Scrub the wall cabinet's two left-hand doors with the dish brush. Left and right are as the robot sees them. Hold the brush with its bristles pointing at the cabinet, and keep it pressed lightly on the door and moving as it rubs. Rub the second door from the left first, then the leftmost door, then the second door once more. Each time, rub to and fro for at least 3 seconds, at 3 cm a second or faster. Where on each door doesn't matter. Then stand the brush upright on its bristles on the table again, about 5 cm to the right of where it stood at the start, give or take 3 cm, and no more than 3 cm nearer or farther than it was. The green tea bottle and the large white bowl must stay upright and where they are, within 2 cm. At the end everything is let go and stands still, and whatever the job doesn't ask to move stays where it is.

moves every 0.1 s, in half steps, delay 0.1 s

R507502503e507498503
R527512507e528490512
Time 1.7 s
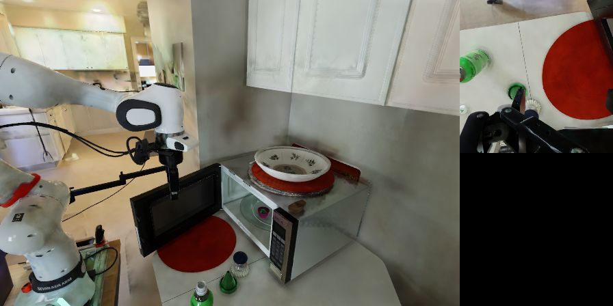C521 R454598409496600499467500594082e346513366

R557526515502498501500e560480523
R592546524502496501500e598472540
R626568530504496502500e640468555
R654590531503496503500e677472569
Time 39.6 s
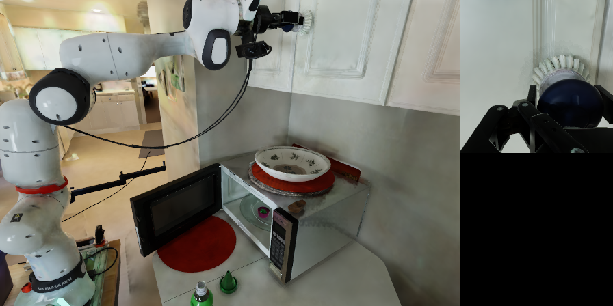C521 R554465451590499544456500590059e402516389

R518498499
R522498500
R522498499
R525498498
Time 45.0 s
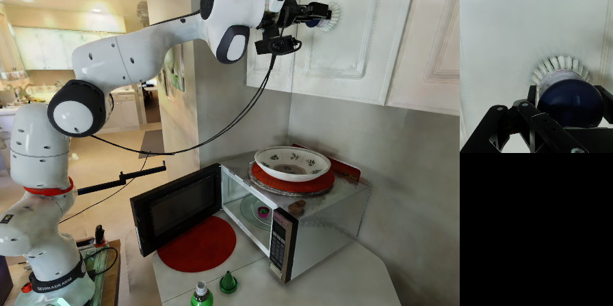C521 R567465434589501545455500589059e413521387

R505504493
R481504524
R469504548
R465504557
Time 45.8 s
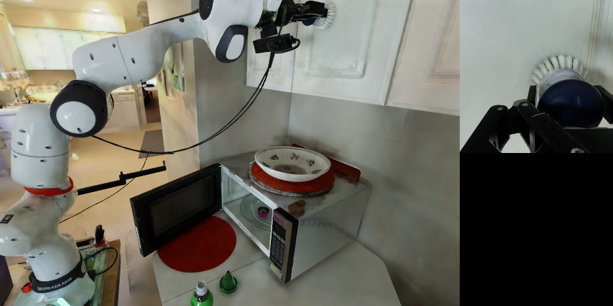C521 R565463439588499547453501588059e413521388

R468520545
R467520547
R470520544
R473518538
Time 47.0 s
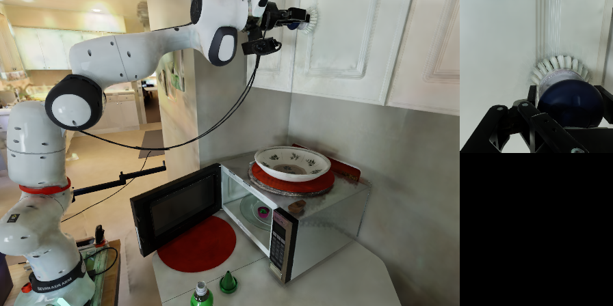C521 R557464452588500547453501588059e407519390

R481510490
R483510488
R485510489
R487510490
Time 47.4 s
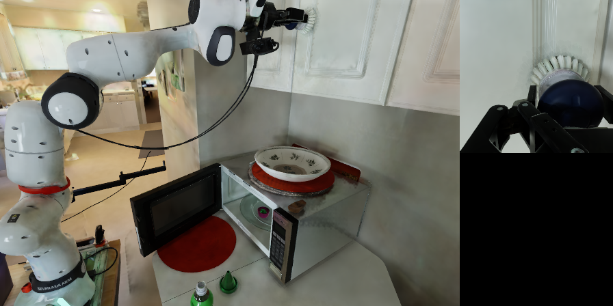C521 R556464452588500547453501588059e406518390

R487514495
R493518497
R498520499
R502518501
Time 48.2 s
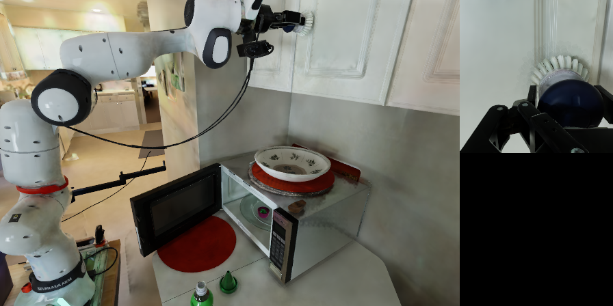C521 R554466451589501545455500589059e402516389

R501494503
R502494501
R502494501
R504496502
R504496502
R504496502
R504496502
R504498502
R504498502
R504500502
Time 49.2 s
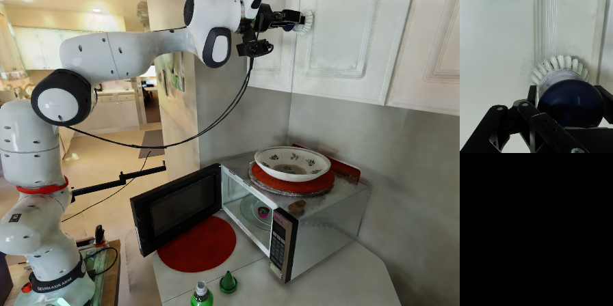C521 R554465451589501545455500589059e402516389

R504500502
R506502502
R504502502
R504502502
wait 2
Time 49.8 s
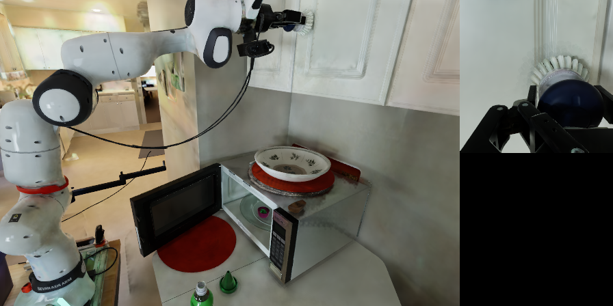C521 R555465451589500545455500589059e403516389

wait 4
R473514493
R448528484
R423540476
R406558466495500507490
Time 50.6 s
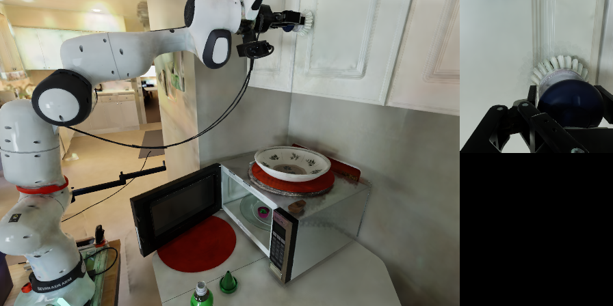C521 R553466451589500546454499589059e401516389

R398572459491502511490
R396582454490504513490
R402596450491506516490
R407606447490506518490
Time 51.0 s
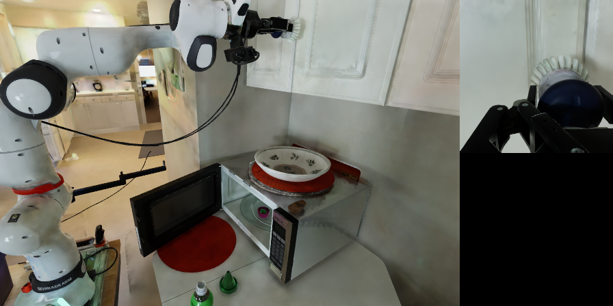C521 R544471448588504547453498588059e390512385

R414610446490506519490
R421614445490506519490
R425616446491506522490
R429618448492506523490
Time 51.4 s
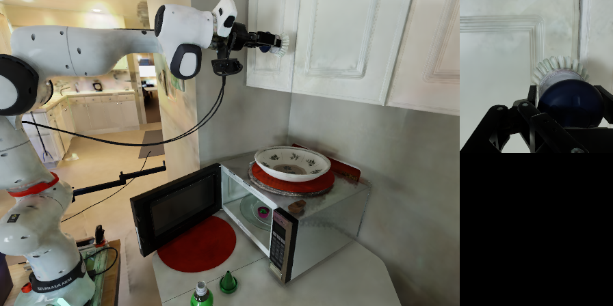C521 R535483443589512545455499589059e378509381

R432618450492506525490
R436618451492506525490
R441618451492506525490
R444618452490506524490
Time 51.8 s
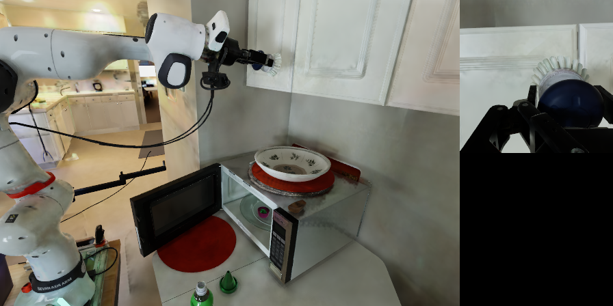C521 R530497439587523543456497590059e370509379

R449618452490506524490
R450618453490506524490
R455618453489506526490
R457618453489508526490
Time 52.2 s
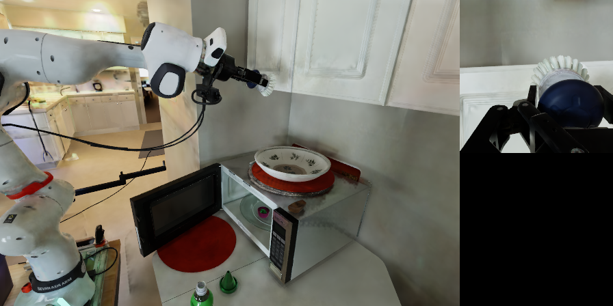C521 R526512434584535541457496590059e365509378

R459616454489508526490
R460616455489508526490
R462616456489508526490
R464614457489508526490
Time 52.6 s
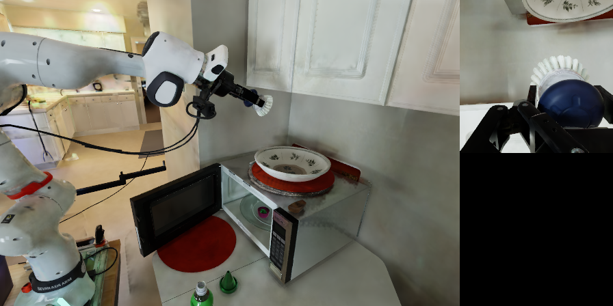C521 R524527430580547538459495591059e362509378

R466614457489508526490
R466614457489508526490
R468614458489508526490
R472614460489508526490
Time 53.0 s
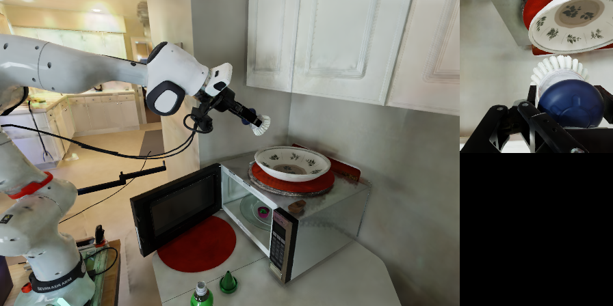C521 R522542426573558535461494592059e362509379

R475614461489508526490
R479614463489508526490
R483616464489508526490
R486616466486508527490
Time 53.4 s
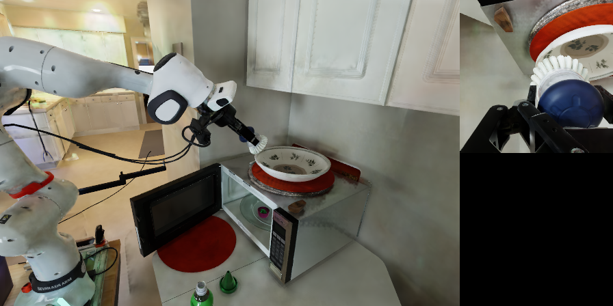C521 R520556423566569530463494593059e363509379

R486616466486508527490
R488614467489508526490
R488614467489508526490
R487614469489508526490
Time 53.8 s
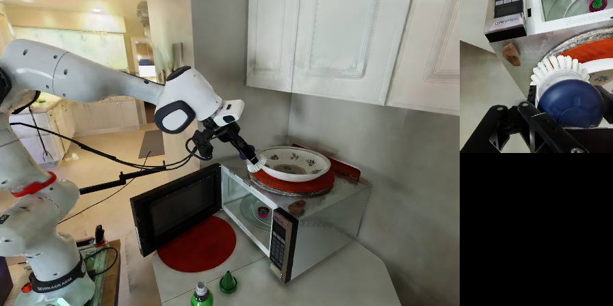C521 R520571419557578525466494594059e369509380

R487614469489508526490
R488612471489508526490
R488610471489508526490
R489608474489506526490
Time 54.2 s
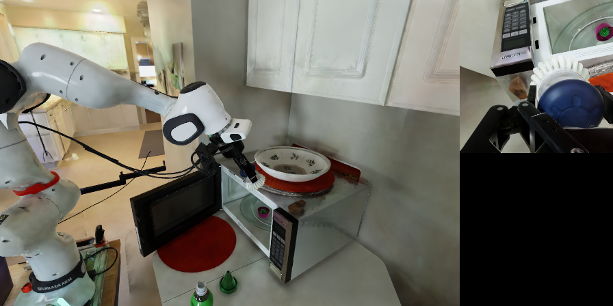C521 R520585417548585521468495595059e374509381

R493608475489506526490
R497604477490506524490
R499604478490506524490
R498604480490506524490
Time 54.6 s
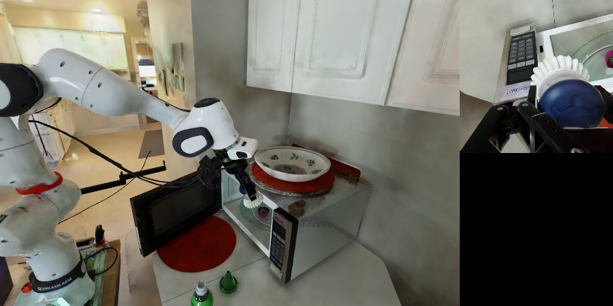C521 R519602413536592515470496595059e384510381

R498604480490506524490
R497604481490506524490
R499604482491506522490
R498602484491506522490
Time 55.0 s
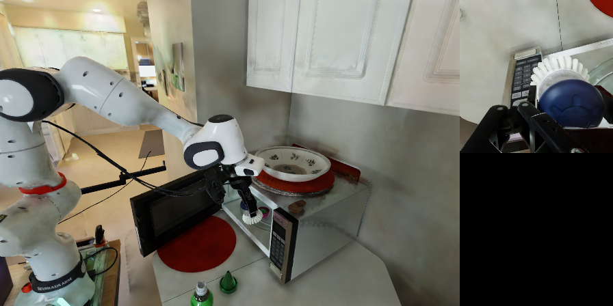C521 R519617411526596510472497596059e394512381

R498602484491506522490
R498602484491506522490
R499602482491506520490
R499602482491506520490
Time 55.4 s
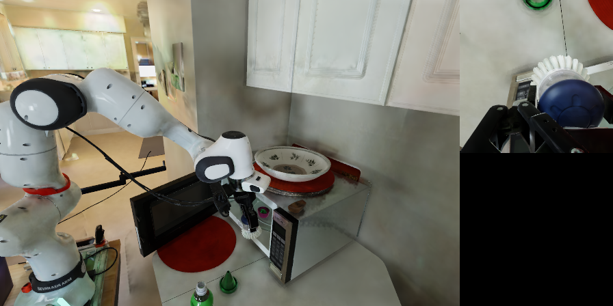C521 R519632410516598506474498597059e405516381

R497604481492506518490
R498602484492506518490
R497602488493504517490
R496602490491504516490
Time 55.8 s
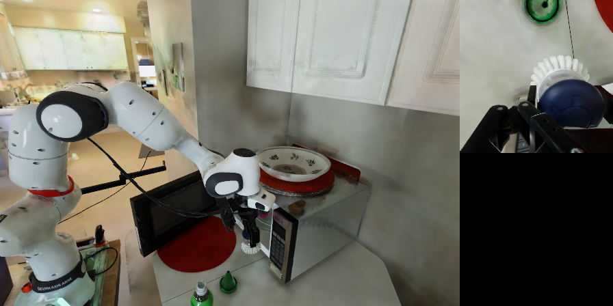C521 R520647408507600504476498597059e416522381

R495600491491504516490
R497600492493504510490
R497600492495502507490
R499594493495502502490
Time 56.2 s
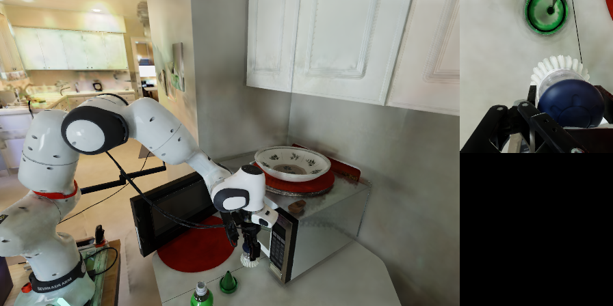C521 R520662407500600502477498597059e425529382

R500572496
R499560497
R499548497
R497542497
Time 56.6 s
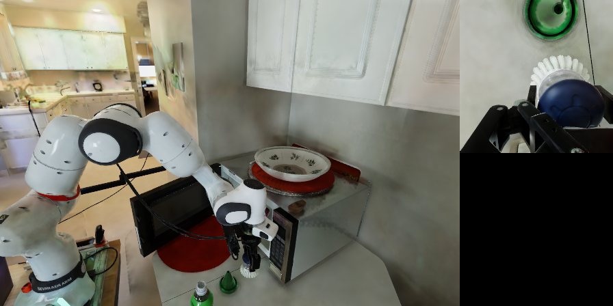C521 R520674407499600501477498597059e431535382

R497538497
R495534496
R495528496
R495524496
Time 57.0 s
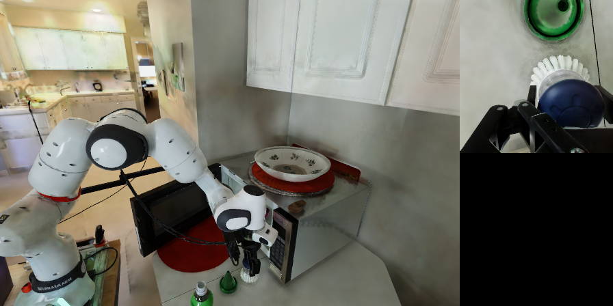C521 R520680407499600501477498597059e434538383

R495522496
R495520496
R495520496
R495514496
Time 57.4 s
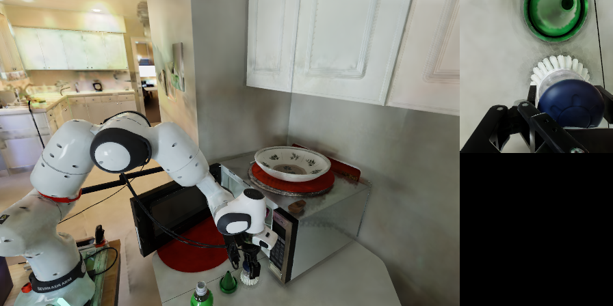C521 R520683407499600501477498597059e435540383

R494508498
R494504498
R494500498
R493500495
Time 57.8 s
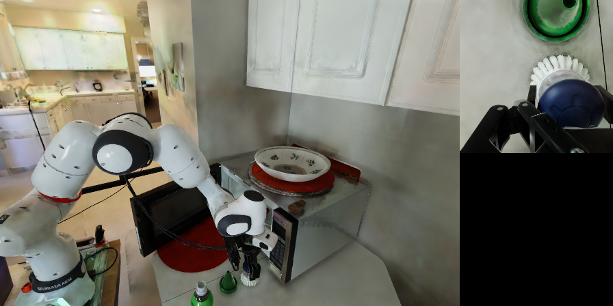C521 R520684407499600501477498597059e436541383

R493500495
R491500496
R490500498
R488500497
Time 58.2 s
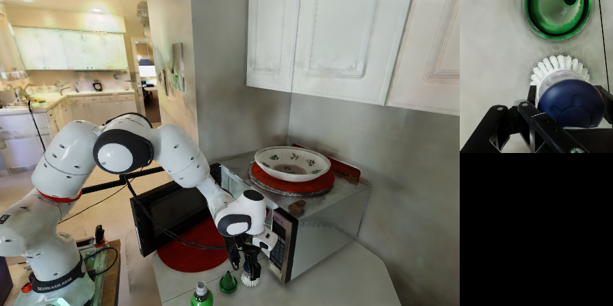C521 R521684406500600500477500597059e436541384

R488500497
R488500497
R488498497
R488498497
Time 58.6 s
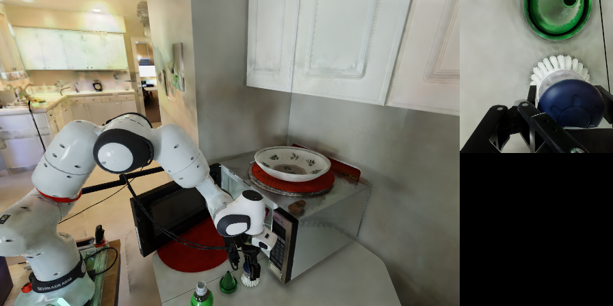C521 R521684406501600500478500597059e436541384

R492498499
R494498498
hold
hold
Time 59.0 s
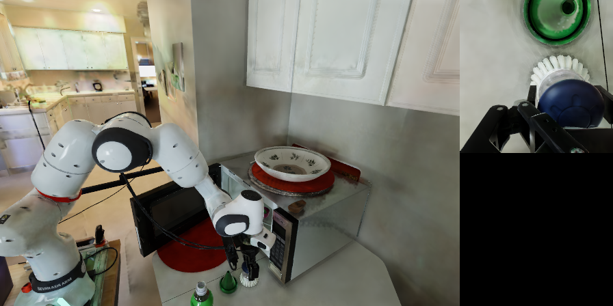C521 R519684406500600500477500597059e435540384

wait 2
R502502501
R502502501
R502502501500500500524
R502502501500500500524
R502502501500500500524
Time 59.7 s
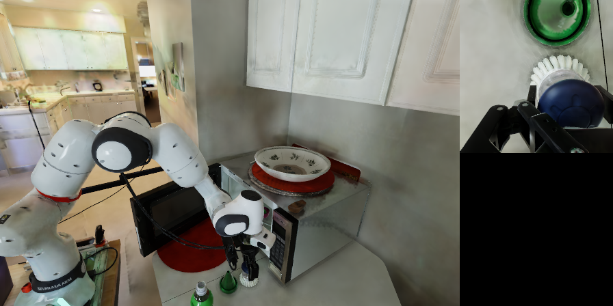C521 R519684406500600500477500597061e435540384

R502502501500500500519
R506500501500500500510
R506500501
R506500501
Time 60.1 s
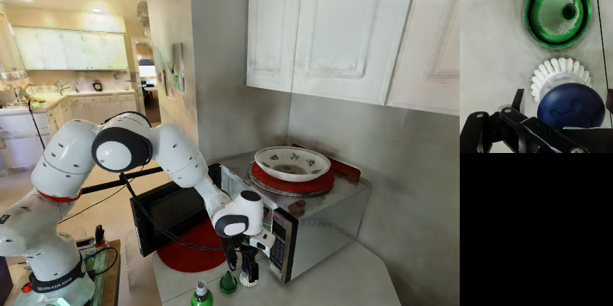C521 R519685406500600500477500597082e435540384

R506500502
R507500503
R507500503
R506500502
R504500502
hold
